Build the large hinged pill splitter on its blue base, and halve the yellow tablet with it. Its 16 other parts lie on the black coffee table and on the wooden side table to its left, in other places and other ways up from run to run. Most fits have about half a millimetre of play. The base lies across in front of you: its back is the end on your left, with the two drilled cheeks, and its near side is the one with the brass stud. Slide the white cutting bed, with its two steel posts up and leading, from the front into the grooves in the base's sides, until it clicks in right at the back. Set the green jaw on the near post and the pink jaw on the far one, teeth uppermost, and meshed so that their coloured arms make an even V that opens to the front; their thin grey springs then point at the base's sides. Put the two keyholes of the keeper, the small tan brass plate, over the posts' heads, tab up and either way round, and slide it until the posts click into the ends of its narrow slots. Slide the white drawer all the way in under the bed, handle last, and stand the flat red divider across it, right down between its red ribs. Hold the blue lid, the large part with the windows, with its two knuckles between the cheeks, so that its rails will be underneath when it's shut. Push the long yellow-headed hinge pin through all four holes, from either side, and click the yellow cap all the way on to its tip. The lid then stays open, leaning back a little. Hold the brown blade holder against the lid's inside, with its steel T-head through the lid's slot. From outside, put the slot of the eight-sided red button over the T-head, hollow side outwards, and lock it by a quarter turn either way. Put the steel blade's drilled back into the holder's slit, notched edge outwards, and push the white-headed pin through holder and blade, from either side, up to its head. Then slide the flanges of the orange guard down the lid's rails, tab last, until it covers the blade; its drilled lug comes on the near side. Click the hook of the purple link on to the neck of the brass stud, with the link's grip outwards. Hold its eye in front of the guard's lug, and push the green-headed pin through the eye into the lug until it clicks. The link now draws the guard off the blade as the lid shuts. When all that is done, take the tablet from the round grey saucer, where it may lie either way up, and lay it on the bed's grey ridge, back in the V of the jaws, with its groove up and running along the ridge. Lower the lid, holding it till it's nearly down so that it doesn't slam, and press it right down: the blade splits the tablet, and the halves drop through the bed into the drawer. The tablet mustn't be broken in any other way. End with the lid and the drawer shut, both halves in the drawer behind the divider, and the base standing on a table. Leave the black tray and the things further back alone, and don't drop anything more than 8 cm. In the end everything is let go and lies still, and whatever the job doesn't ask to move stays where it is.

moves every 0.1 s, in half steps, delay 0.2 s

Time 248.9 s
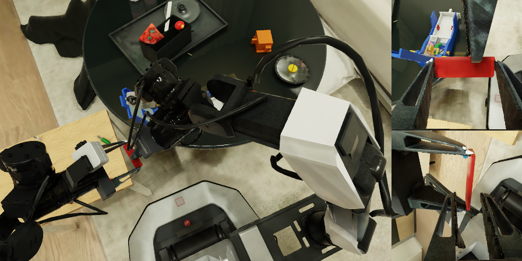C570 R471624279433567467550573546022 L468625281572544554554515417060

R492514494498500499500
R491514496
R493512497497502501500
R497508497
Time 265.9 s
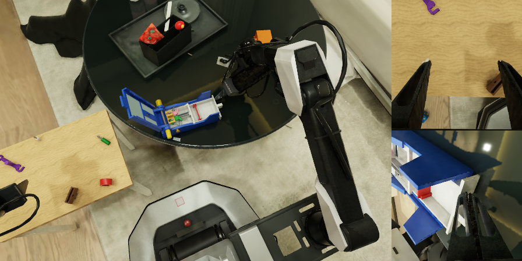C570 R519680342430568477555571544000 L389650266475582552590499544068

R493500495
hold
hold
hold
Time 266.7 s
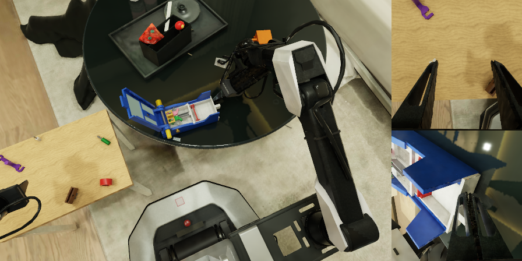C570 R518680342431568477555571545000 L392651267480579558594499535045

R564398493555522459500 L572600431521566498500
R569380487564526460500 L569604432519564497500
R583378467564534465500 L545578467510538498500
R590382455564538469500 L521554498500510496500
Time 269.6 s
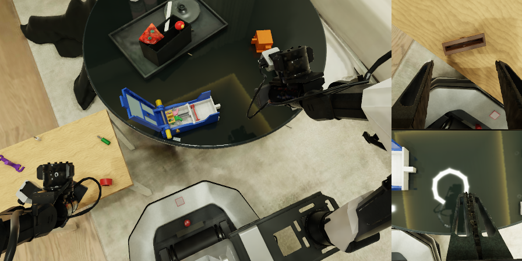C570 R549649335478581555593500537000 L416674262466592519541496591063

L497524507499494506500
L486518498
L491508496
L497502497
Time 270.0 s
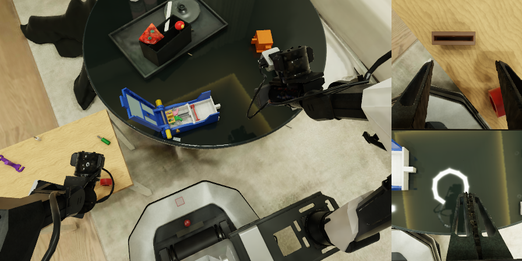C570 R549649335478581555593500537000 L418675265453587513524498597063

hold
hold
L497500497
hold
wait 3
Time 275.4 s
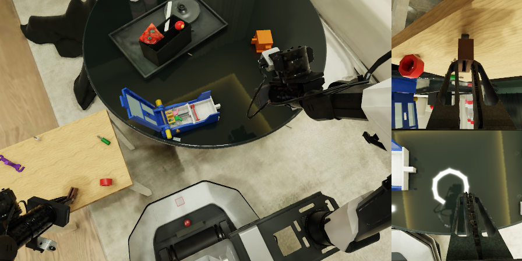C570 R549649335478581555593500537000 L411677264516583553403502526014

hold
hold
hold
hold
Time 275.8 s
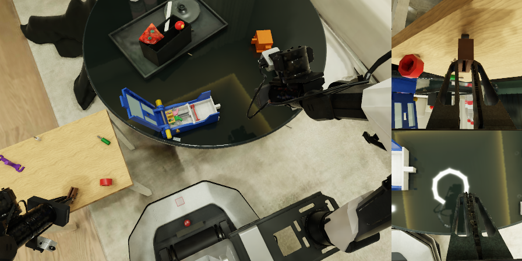C570 R549649335478581555593500537000 L411677264516584552403503526014

R469506491496482498532 L498486499
R438510481494466499532 L497470501
R399512457488444501519 L527454518503514497490
R378514439487428501500 L554438541506528496490
R371512425488424503500 L591442556503542493490
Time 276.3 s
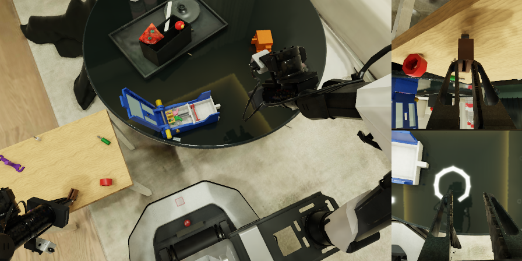C570 R541649332470582548586501552030 L412675263518585550404505527014

R374512418488426503500 L613448561502550490490
R385508405489426506500 L627452554503554488490
R390504399490426509500 L633454546503556488490
R400502390489426510500 L642460530499556487490
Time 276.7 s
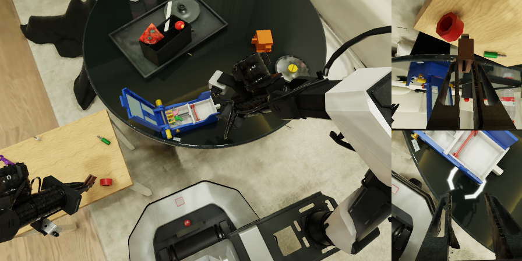C570 R517651317450584519547508588031 L430665273537582543416510553014

R404498385489428510500 L646462521499554487490
R416496379488430512500 L648468507498554486490
R422494376489430515500 L650472497498556486490
R449508414491458509500 L620484490498544490490
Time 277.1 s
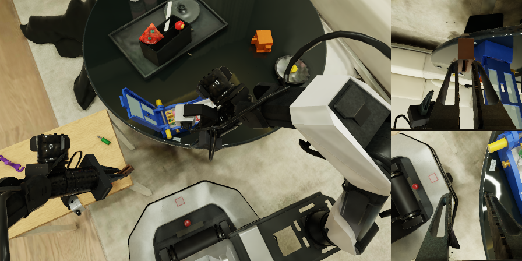C570 R497650295442580485496516599031 L457657278558578525443516581014

R466522452493482501500 L593492489497532492490
R487518481496494498500 L547496492498516495490
R494510493 L516500498
hold
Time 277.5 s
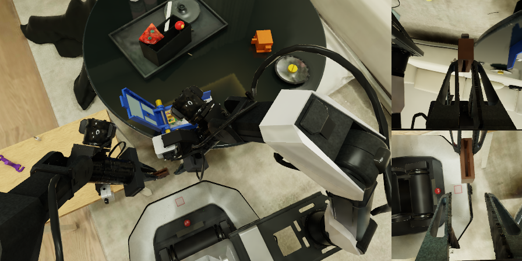C570 R488652280445576465470520593031 L479654276567574506469521593014

hold
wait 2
R492510494
R486520492502500501500
R485526489
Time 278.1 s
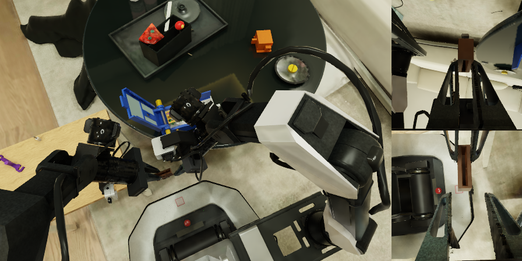C570 R487653279445576465469520593031 L480654275568574505470522593014

R496524489
R497520492501498498500
R496516494
R494516493
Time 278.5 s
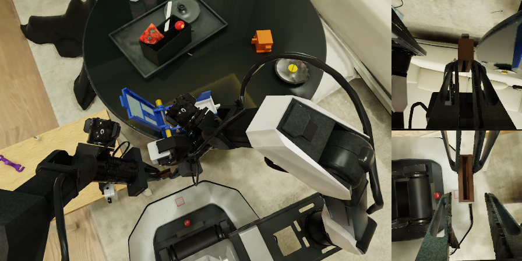C570 R485656278444575465468519593031 L480654275568573505470522593014

R494516493
R494518493501498498500
R494518493
R498514495
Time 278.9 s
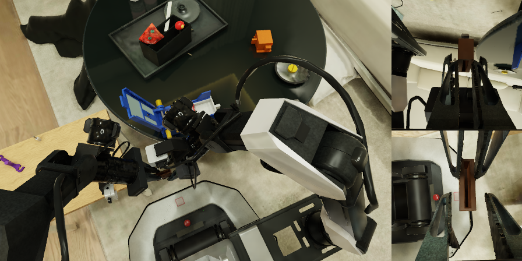C570 R483658276444575465468519593031 L480654275568573505470522593014

R501508498
R502504501
R502504501
hold
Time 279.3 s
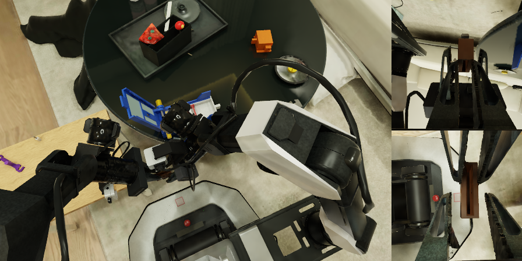C570 R482659276445576465467519593031 L480654275568573505470522593014

R502504501
hold
R500502500500500500474
R500500500500500500474
R500500500500500500487
R500500500502500501492
R500500500500500500492
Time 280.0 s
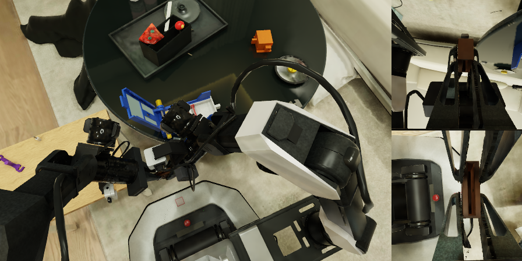C570 R482660276445576465467519593014 L480654276568574505470521593014

R502500501500500500492
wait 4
L500498500500500500514
L500498500500500500508
L500500500500500500505
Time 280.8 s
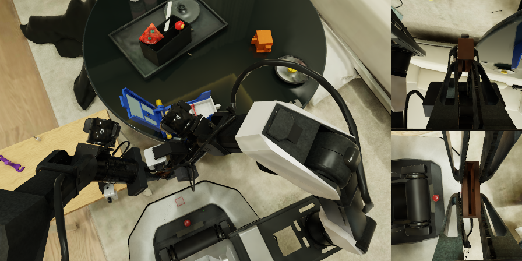C570 R482660276445576465467519593014 L480654276568573505470521593015

hold
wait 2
L487490501
L475478502
L470472504
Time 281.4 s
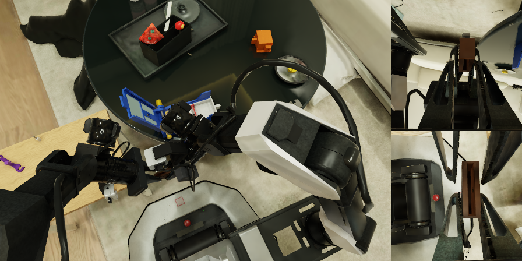C570 R483660276445576465467519593014 L480654275568573504471522593022

L474466504
L478468501503498499500
L478470501
L484480502
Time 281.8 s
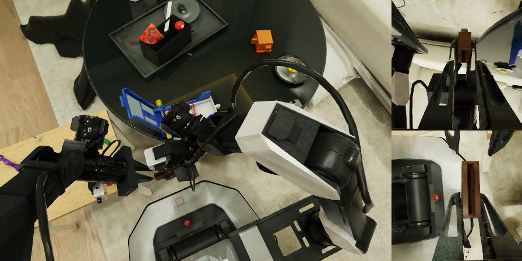C570 R483660276445576465467519593014 L475650275568574504470522593022

L492490503
L499496502
hold
hold
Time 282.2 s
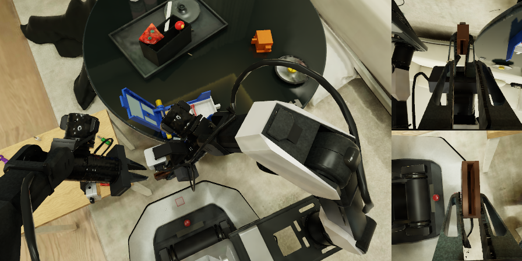C570 R483660276445576465467519593014 L472647275568573505470522593022

R514474513499500508490 L492522499500502515514
R529448524495502515490 L485548495497506531514
R527420571496506533490 L466570492494512552508
R517404606498508549490 L452586490494516567500
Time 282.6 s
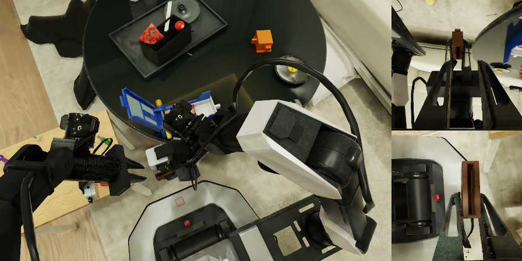C570 R484658276443574463466520592014 L471649275562578505469519593031

R503436637500512548490 L445578491493518569500
R489468644503512543490 L443566490493520569500
R477508645503510537490 L441550496495524570500
R471536645505508533490 L440540497495526570500
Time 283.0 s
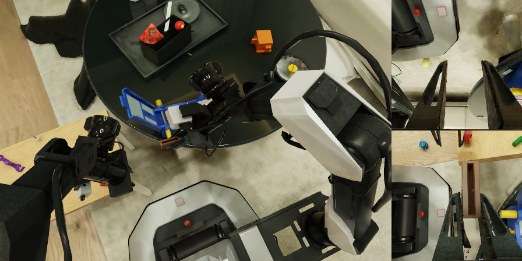C570 R486642299420549466465509593014 L457665274513599498474506596035

R476548614503506523490 L443528501495526566500
R481552581501504513490 L446520502495526561500
R490532542499502506490 L462524501495514535500
R494512515 L477532497497504512500
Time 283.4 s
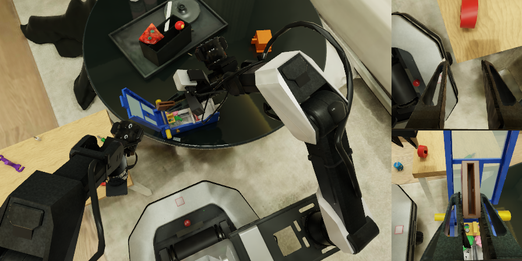C570 R482649322411535470469501595014 L444670274464593498491499600035

R497496503 L486522498
R497494501 L491512496
R499494502 L498504499
R499494502
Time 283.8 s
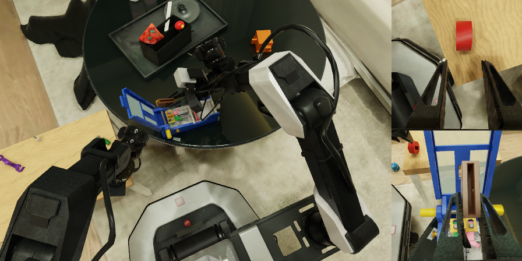C570 R481651324411534471469501595014 L442673274459591498493499600035

R499496502
hold
hold
hold
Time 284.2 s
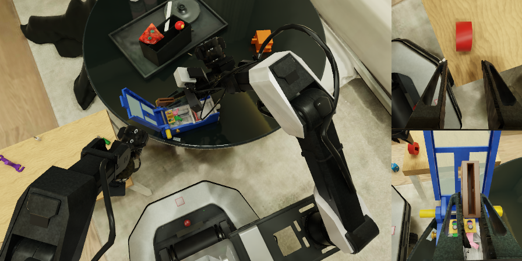C570 R481650324411534471469500595014 L441674274459591498493499600035

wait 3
L494514499
L489524500
L486528496
L488524497
L490518498
L492514499
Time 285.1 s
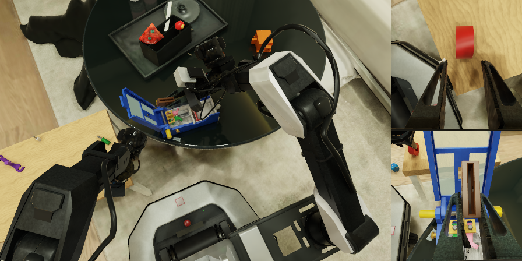C570 R481650324411534471469500595014 L440678274459591498493499600035

L492514499
L493514501
L492514499
L496508500
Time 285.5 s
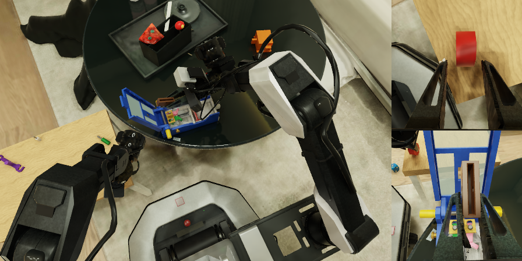C570 R481650324411534471469500595014 L439681274459591498493499600035

L498504499
hold
hold
hold
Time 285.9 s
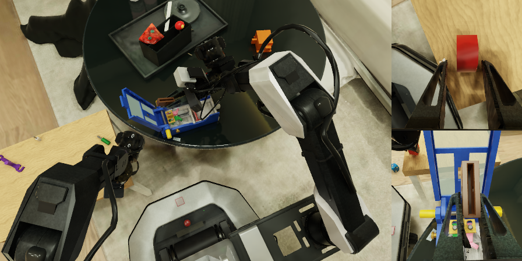C570 R481650324411534471469500595014 L438682274459591498493500600035

L500498500498500499472
L500498500498500499472
L498500499500500500485
L499500502500500500490
L499498502500500500490
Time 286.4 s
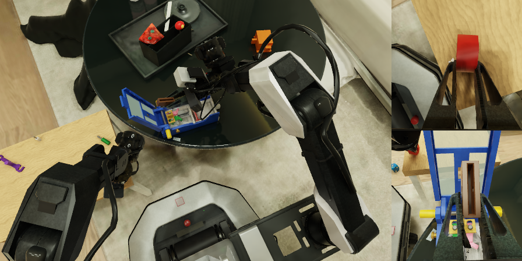C570 R481650324411534471469500595014 L438682274459591497493500600018

L500500500500500500490
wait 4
L500486500
L499474502
L502462505495506491490
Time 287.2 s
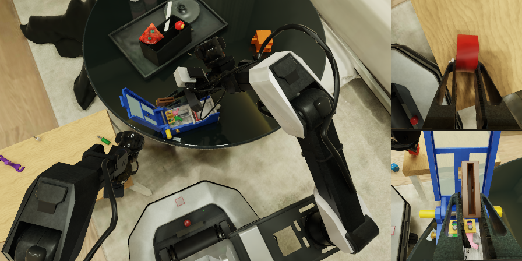C570 R481650324411534471469500595014 L438682273458591496493501600018

L504452511491514481490
L504458515483524469490
L506468516478530460490
L505478518480532452490
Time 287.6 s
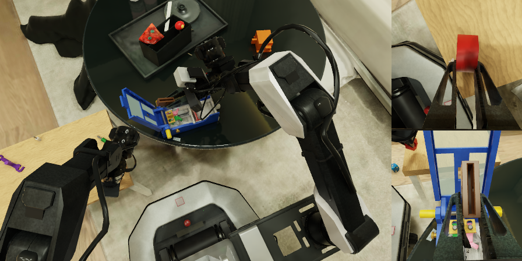C570 R481650324411534471469500595014 L439677274467594492503509600018

L503484517483536449490
L501492518490536449490
L502496521495534447490
L500506520499530449490
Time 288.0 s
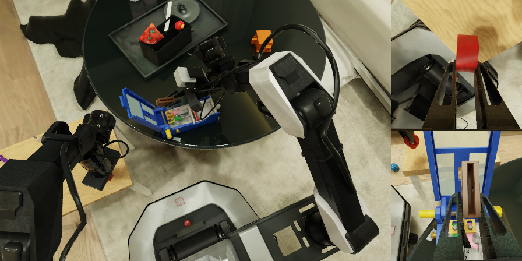C570 R481650324411534471469500595014 L441672276499599484535516592018

L498518519502526455490
L497530512502514477490
L497534503501502494490
L500520500
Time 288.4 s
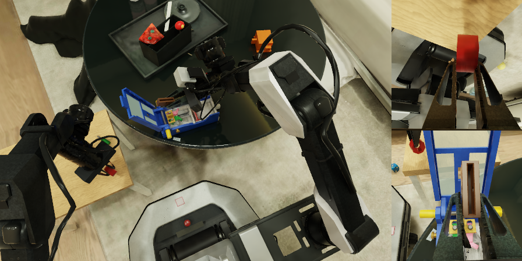C570 R481650324411534471469500595014 L441673280527594480558500582018

L501506498
hold
hold
hold
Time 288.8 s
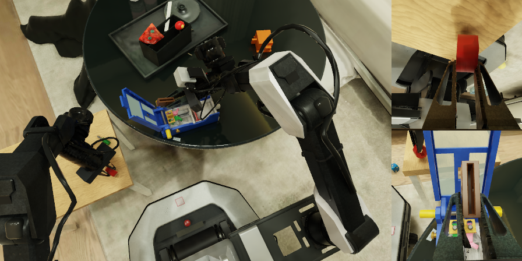C570 R481650324411534471469500595014 L441677280529594480558500582018

hold
L503504499
L504510500498498499490
L505514498
L505514498
L506516496
L503516497
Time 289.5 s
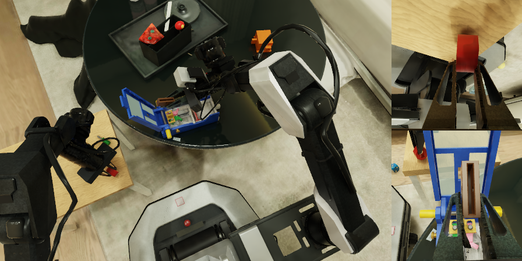C570 R481650324411534471469500595014 L441678280529594481557499582018

L503516497
L503516497497500501490
L500500500500500500490
hold
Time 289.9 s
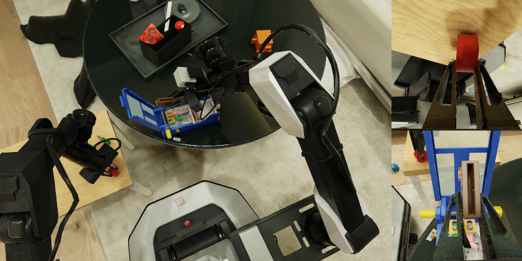C570 R481650324411534471469500595014 L442680280529594481557499582018

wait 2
L500502500500500500514
L500502500500500500512
L500502500500500500508
hold
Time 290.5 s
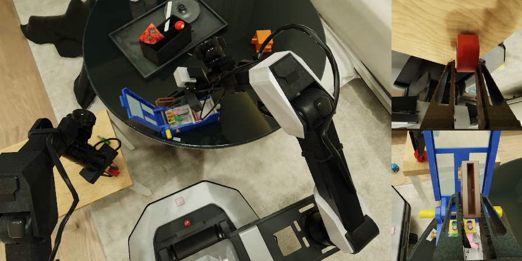C570 R481650324411534471469500595014 L442680280529594481557499582024

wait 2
L497486503
L490470507
L490462509
L490464509
